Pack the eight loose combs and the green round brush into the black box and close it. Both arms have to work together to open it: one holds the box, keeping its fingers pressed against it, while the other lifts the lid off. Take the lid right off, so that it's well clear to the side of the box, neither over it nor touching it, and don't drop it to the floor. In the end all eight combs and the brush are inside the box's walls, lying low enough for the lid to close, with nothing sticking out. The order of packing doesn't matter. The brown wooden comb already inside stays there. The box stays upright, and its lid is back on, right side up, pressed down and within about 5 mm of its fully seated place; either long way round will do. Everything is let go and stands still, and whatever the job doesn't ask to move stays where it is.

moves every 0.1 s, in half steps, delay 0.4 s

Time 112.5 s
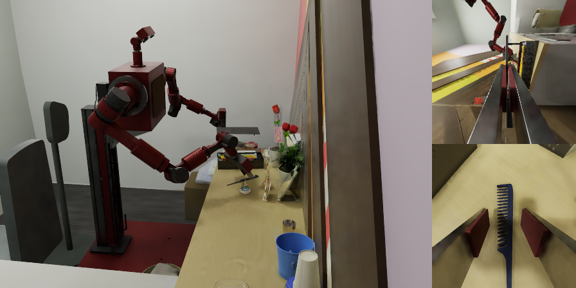C520 R544714719548581534556501417040e455677642 L513684832504501400500600501002e437659893

R500506500
R500506500
R500506500
R500508500
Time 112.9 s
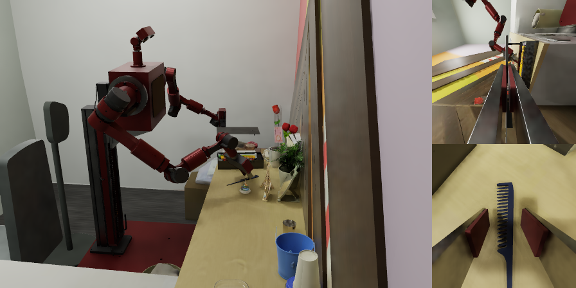C520 R544714719548581534556501417040e455678642 L513684832504501400500600501002e437659893

R500508500
R500506500
R500506500
R500508500
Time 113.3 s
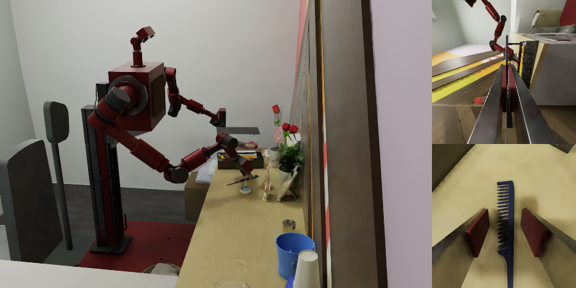C520 R544715719548581534556502417040e454678642 L513684832504501400500600501002e437659893

R500508500
R500506500
R500500500
R500500500
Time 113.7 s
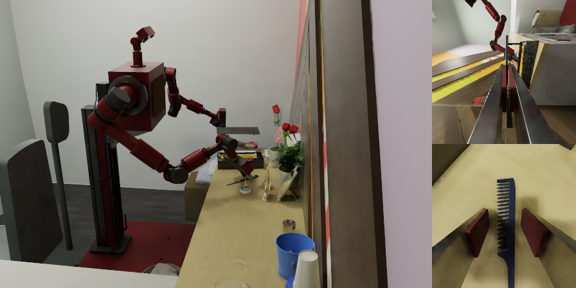C520 R544717719548581534556502417040e454678642 L513684832504501400500600501002e437659893

hold
R500500500
R498498498
hold
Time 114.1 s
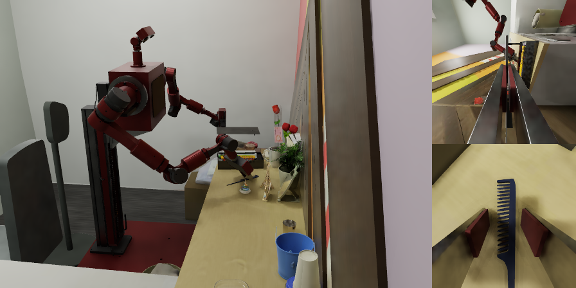C520 R544717719548581534556501417040e454678642 L513684832504501400500600501002e437659893

hold
hold
hold
R500502500500500500469
R500504500500500500469
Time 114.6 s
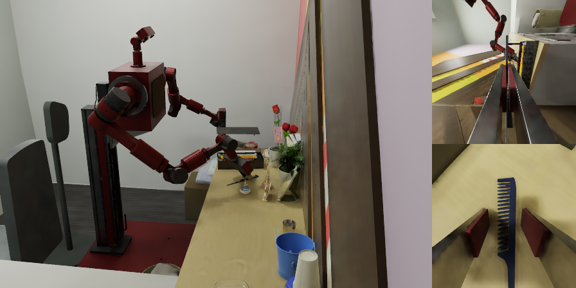C520 R543717719548581534556501417040e454678642 L513684832504501400500600501002e437659893

R500502500500500500487
R500500500500500500487
R500502500500500500487
hold
R500468500
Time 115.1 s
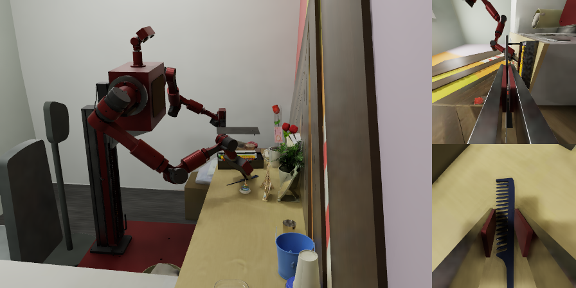C520 R544717719548581534556501417022e454678642 L513684832504501400500600501002e437659893

R500438500
R500460500
R502490502
hold
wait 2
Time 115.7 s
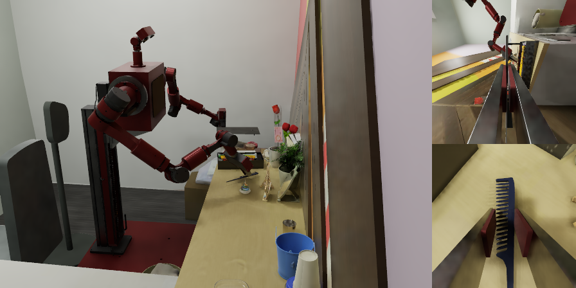C520 R543711718548581533556501417022e455677642 L513684832504501400500600501002e437659893

hold
R505496506500504500490e501496508
R514490519502512502490e507486529
R526482539504522504490e512472557
R530474557504530504490e515458581
R524466574506534503490e510446595
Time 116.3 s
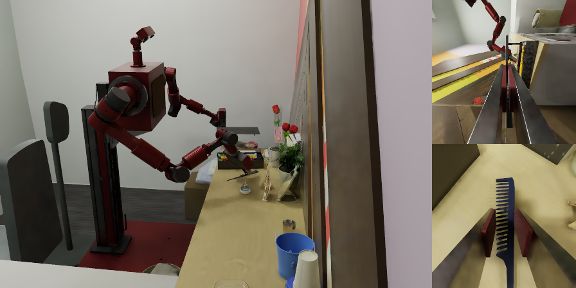C520 R543710718548581533556501417022e456677642 L513684832504501400500600501002e437659893

R513462585504536504490e505438604
R498462591502534504490e497430607
R482462592502530500490e485432602
R471466586502524498490e477438589
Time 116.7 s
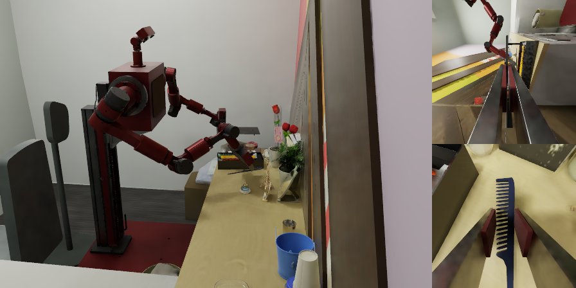C520 R549706728551582526538505408022e458669656 L513684832504501400500600501002e437659893

R466472574500518498490e476446573
R470478555500512496490e480458554
R479484534500506496490e485476532
R491494513e495488513
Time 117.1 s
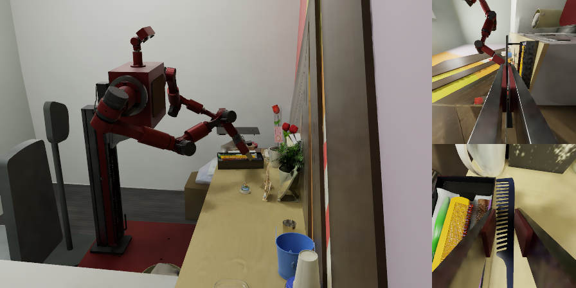C520 R547699746555582514513508401022e457656678 L513684832504501400500600501002e437659893

hold
hold
hold
hold
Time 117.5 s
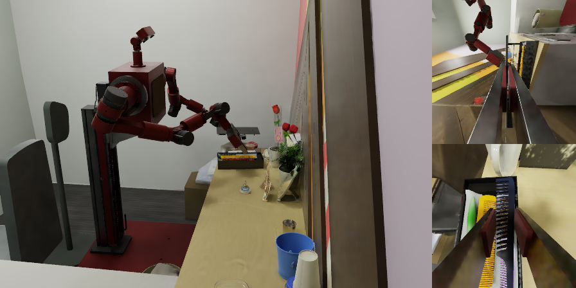C520 R542695756558581510505508400022e453648688 L513684832504501400500600501002e437659893

R502516500e500500500
R502548500e496506498
R502550500e496506498
R500526498e498502500
R500504500
hold
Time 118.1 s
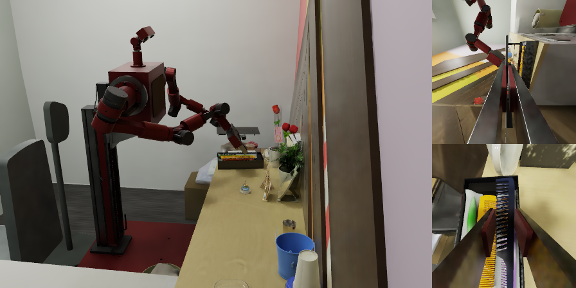C520 R542698756558581510505509400022e453648688 L513684832504501400500600501002e437659893

hold
hold
R500500498500500500514
R500500500500500500506
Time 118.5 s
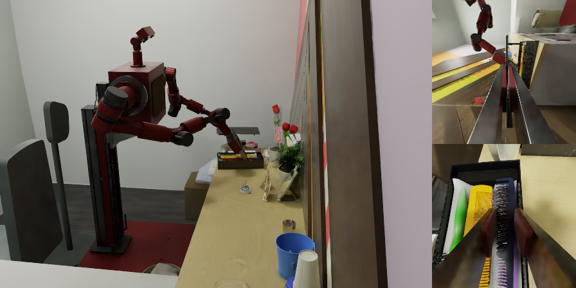C520 R542703756557581509505508400022e452649688 L513684832504501400500600501002e437659893

hold
hold
hold
hold
hold
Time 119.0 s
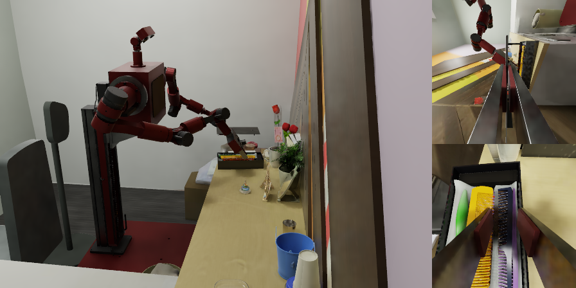C520 R542703756558581509505508400030e452649688 L513684832504501400500600501002e437659893

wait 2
R500486500
R500470500
R497448468
R492432439
R490434427
R490432429
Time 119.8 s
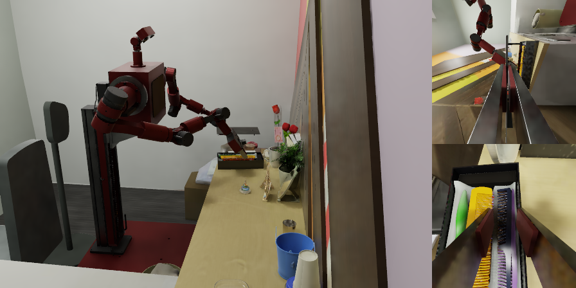C520 R542702756557581509504508400028e452650687 L513684832504501400500600501002e437659893

R491432431
R493430430e502512484
R492430428e505506487
R490430429
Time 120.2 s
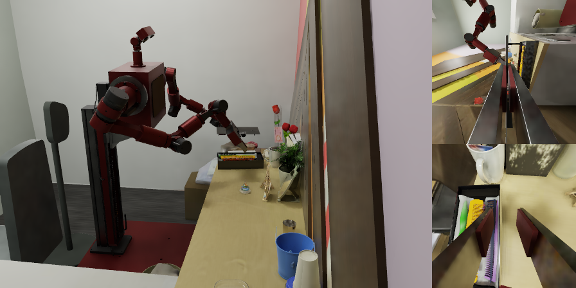C520 R541686744558581509505508400028e452656683 L513684832504501400500600501002e437659893

R491430431
R493428430
R496460460
R501492492
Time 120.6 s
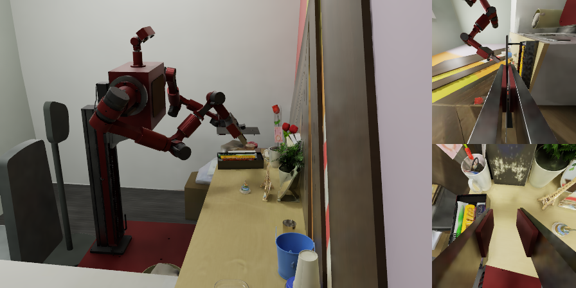C520 R538671728558581509504508400028e453659679 L513684832504501400500600501002e437659893

R500500500
hold
hold
L502512478e499510492
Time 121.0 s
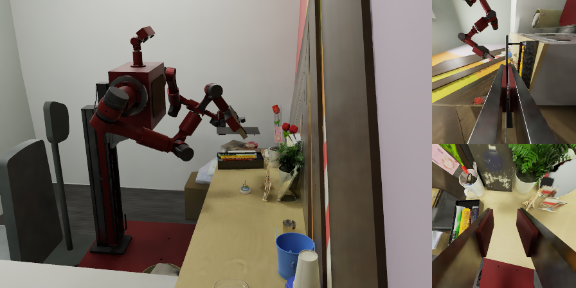C520 R538660717558581509504509400028e457658675 L513684832504501400500600501002e437659893

L506540423500500502499e499532474
L507562358500500504499e501556452
L505562316e501568436
L504544307500498498499e503566429
L502522331498498496499e503554435
L499506394e504534457
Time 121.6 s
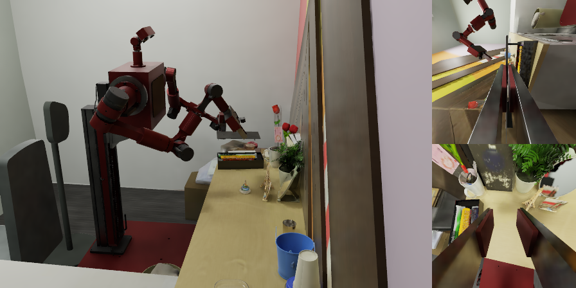C520 R537660717558581509504509400028e457658675 L513691820504502400498600502002e437663889

L498498460e500512484
L499498494
hold
hold
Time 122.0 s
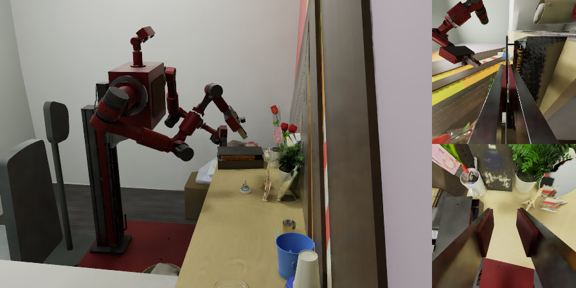C520 R537660717558581509504509400028e457658675 L514699784505501400499600501002e438675877

hold
L500502500
L500506498500504500499
L502506498
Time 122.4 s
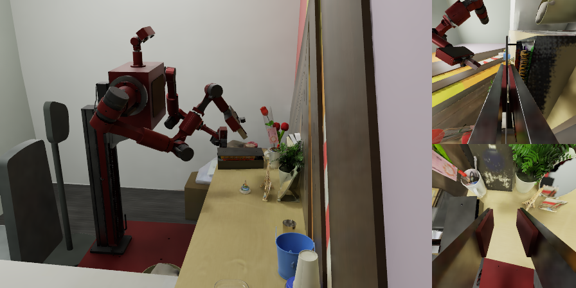C520 R537660717558581509504509400028e457658675 L513699780505500400499600500002e438677874

L502504500
L500506500
hold
L500504500
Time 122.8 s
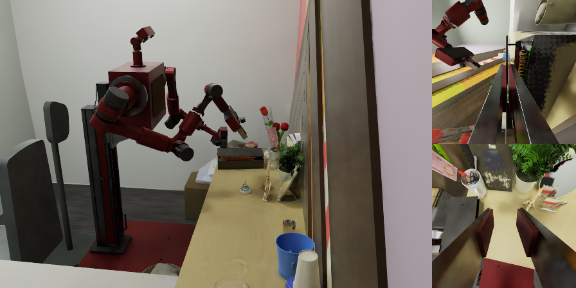C520 R537660717558581509504509400028e457658675 L514699780503501400499600501002e439677874

L500504500
L498504500
L498504500
L498506498
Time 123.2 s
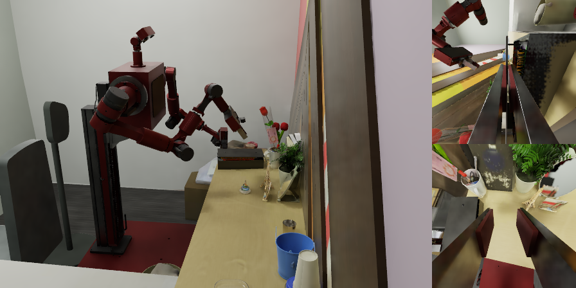C520 R537660717558581509504509400028e457658675 L514700781503501400499600501002e440677874

L498506498
L498504500
L498504500
L496506500
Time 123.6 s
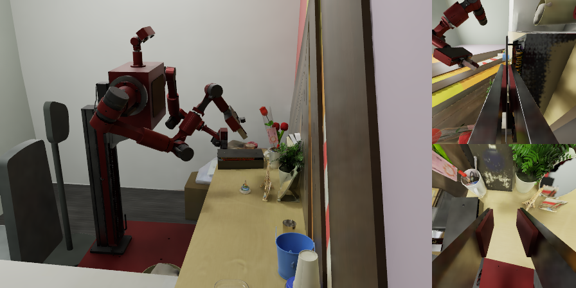C520 R537660717558581509504509400028e457658675 L514701781503501400499600501002e440677874

L496506500
L498504500
L500504500
L498506500
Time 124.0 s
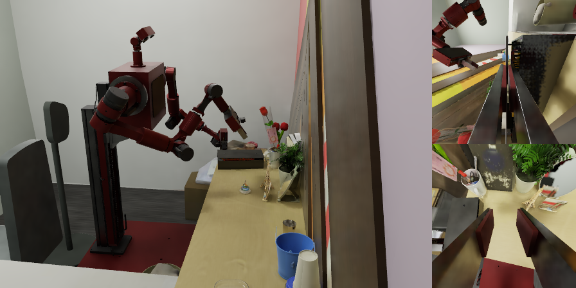C520 R537660717558581509504509400028e457658675 L514702781503501400500600501002e440677873

L498504500
L500504498
L500506496
L499506494
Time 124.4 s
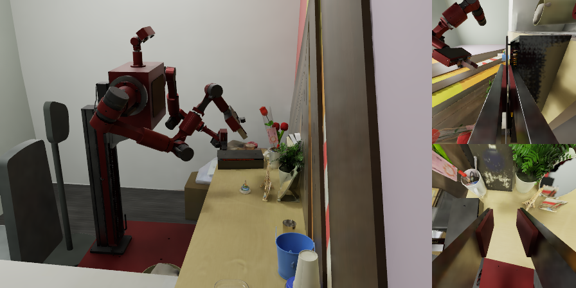C520 R537660717558581509504509400028e457658675 L514703781503501400500600501002e439678873

L500506496
L500506500
L500506500
L500504500
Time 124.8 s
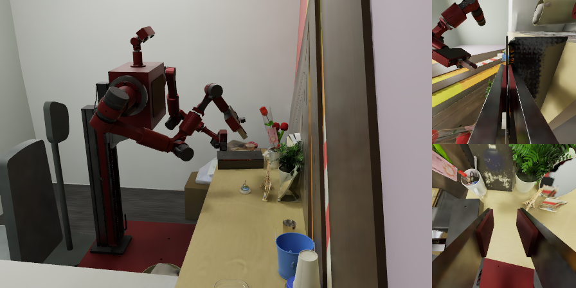C520 R537660717558581509504509400028e457658675 L513704780503501400500600501002e439678872

L500504500
L500506500
L498508500
L498506500
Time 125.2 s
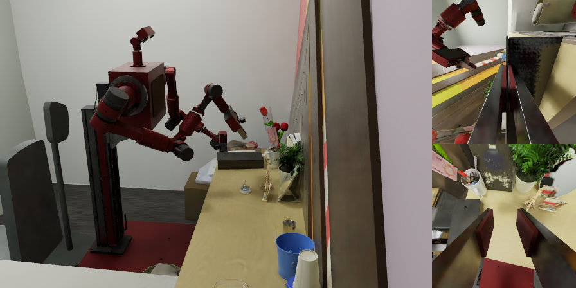C520 R537660717558581509504509400028e457658675 L513705780503501400500600501002e439679872

L500500500
L500500500
hold
hold
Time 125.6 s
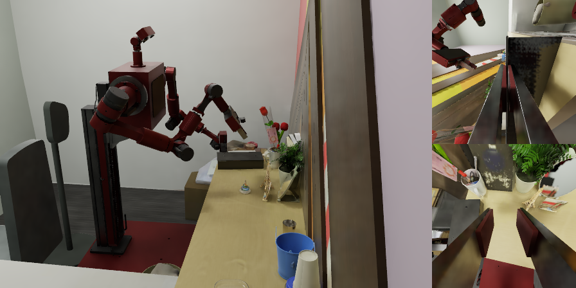C520 R537660717558581509504509400028e457658675 L513705780503500400500600500002e440679871

L500502500500500500529
L500500500500500500529
L500500500500500500509
hold
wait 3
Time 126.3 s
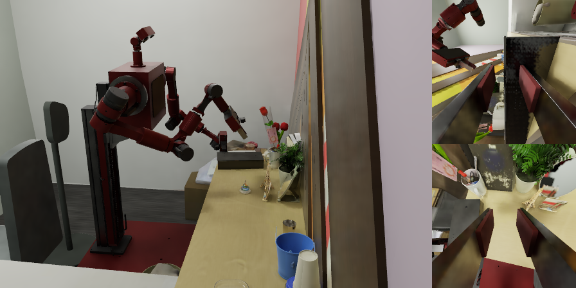C520 R537660717558581509504509400028e457658675 L513706780503501400500600501030e440678872

hold
L499468530
L498438561
L497432571
L497432569
L498462538
L499492510
hold
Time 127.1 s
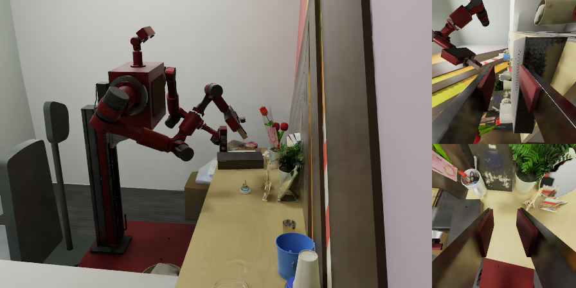C520 R537660717558581509504509400028e457658675 L513697788503500400500600500030e438675877

hold
hold
R505510506500496498517
R511518513501492494517
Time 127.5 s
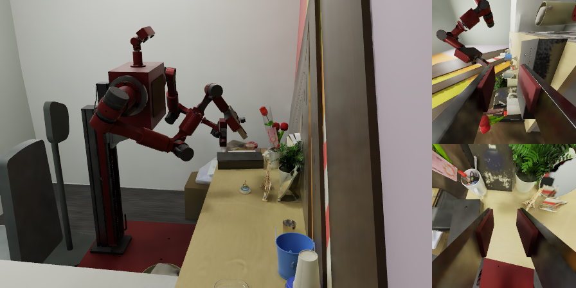C520 R537660717558581509504509400028e457658675 L513690795503501400500600501030e437670883

R513520513503492492500
R513522513501492494500
R513522513501492494500
R511520513501492492500
R507514509502496496500
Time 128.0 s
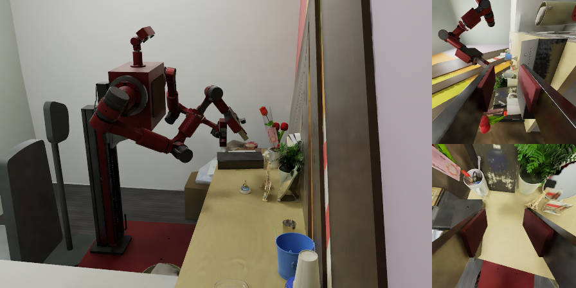C520 R539662719560579512508509401046e456660674 L513690795503501400500600501030e437670883

R509514509502496496500
R513518513501492492500
R511522513501492492500
R511522513501492494500
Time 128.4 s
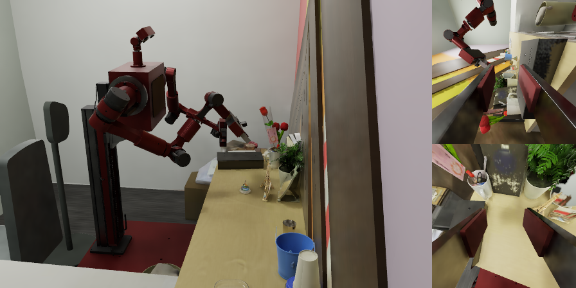C520 R541666722563576516514510401046e453664672 L513690795503501400500600501030e437670883

R513522513501492494500
R513522513501492494500
R509514507502494496500
R509514509501494494500
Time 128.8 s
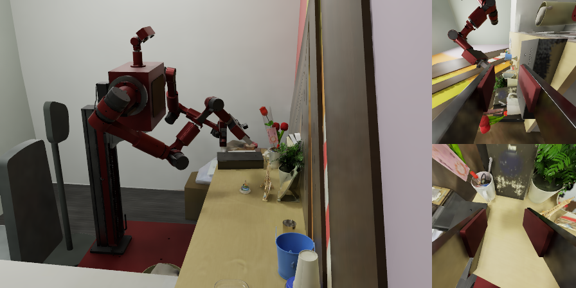C520 R544670725566572521520510402046e452667670 L513690795503501400500600501030e437670883

R511520513501492492500
R511522513501492494500
R513520513501492494500
R513520513501492492500
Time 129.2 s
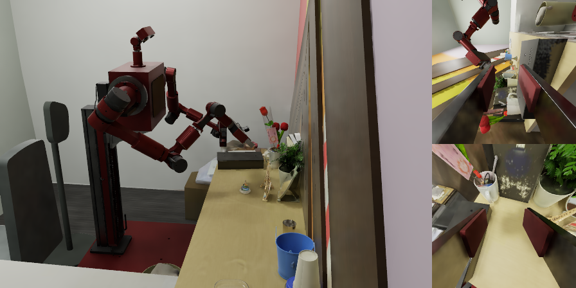C520 R546673727568570525525510404046e451669667 L513690795503501400500600501030e437670883

R511520513503494492500
R507514507502496496500
R509516507500494496500
R513520513501492494500
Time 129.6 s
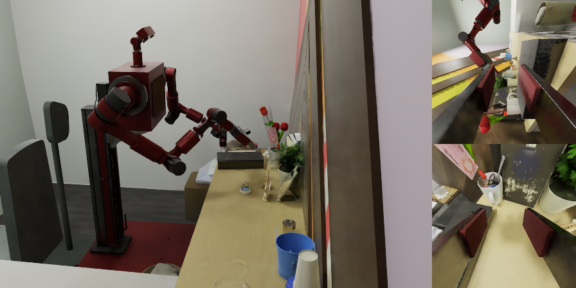C520 R549677730570564530532509406046e449672664 L513690795503501400500600501030e437670883

R513522513501492494500
R511520513501492492500
R511520513503492492500
R513522513503492494500
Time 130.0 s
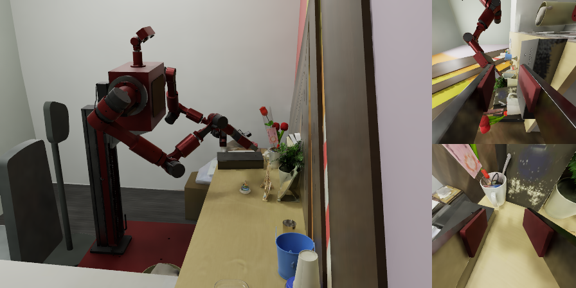C520 R552681733571561534537509408046e448674662 L513690795503501400500600501030e437670883

R509514507502496496500
R509514507500496496500
R511518513501492494500
R513520513501492492500
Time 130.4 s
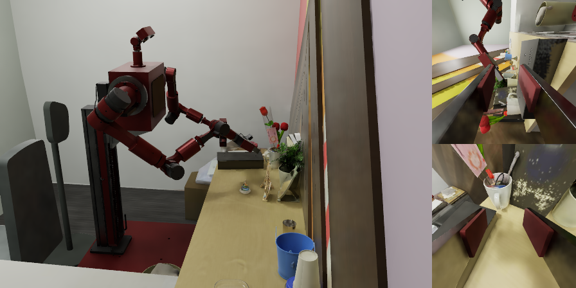C520 R554685736573556540543508410046e448676659 L513690795503501400500600501030e437670883

R513520511501492492500
R511518513501492494500
R511518511501494494500
R509514509501494494500
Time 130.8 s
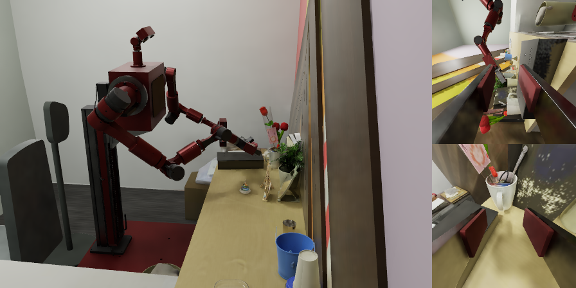C520 R556689738573553544548507413046e448677656 L513690795503501400500600501030e437670883

R509514507502494496500
R509512507502496496500
R507510507502496496500
R507510507
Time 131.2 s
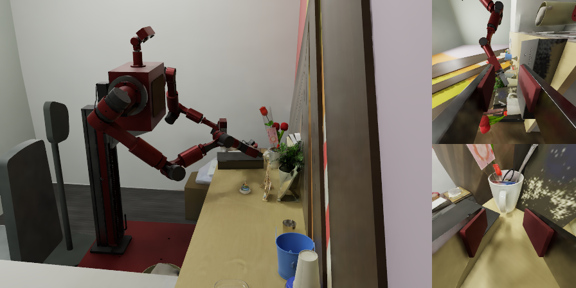C520 R559693741573548549553505416046e449677654 L513690795503501400500600501030e437670883

R507510505500496498500
R505508506500496496500
R504508504
R504506504502498498500
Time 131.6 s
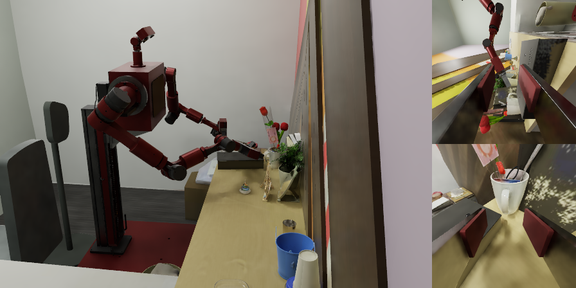C520 R561695743572546552556504417046e451677652 L513690795503501400500600501030e437670883

R504504504502496496500
R504506502
R504506502
R502504504500498498500
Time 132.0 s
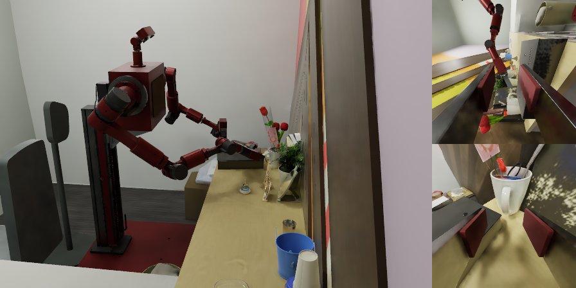C520 R562697744572544553558503419046e452677651 L513690795503501400500600501030e437670883

R502504504
R502504504
R502504504502498498500
R502504504
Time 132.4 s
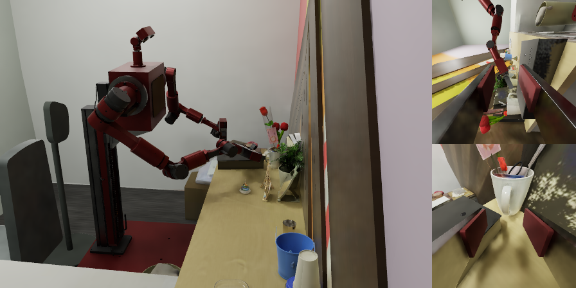C520 R562698745572542555560502420046e453677651 L513690795503501400500600501030e437670883

R504506502500498498500
R504504502
R502504502500498498500
R502504504
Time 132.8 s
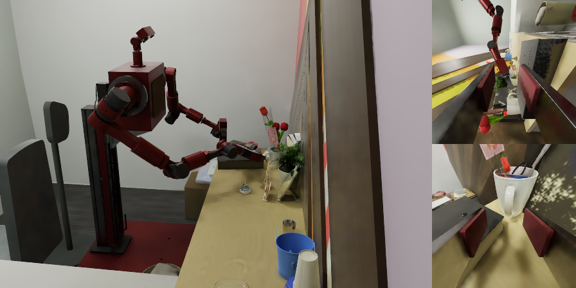C520 R563699746572541556561502421046e453676650 L513690795503501400500600501030e437670883

hold
hold
hold
hold
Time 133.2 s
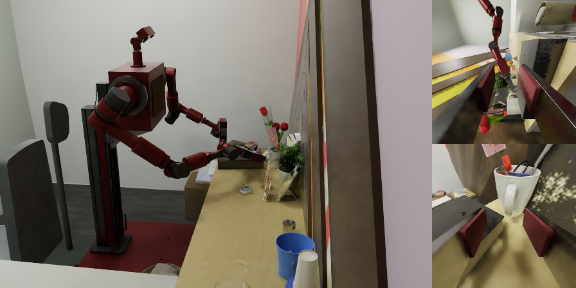C520 R563700746572540557562501422046e454676650 L513690795503501400500600501030e437670883

R502500502
R502500504
R504500504
R505500506
R505500506
R505500506
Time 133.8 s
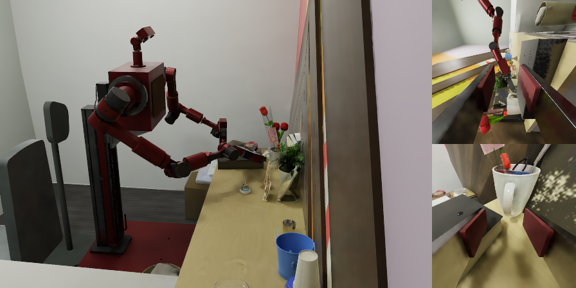C520 R564701746572540557562501421046e455676650 L513690795503501400500600501030e437670883

R505500506
R505500506
R504498504
R504498504
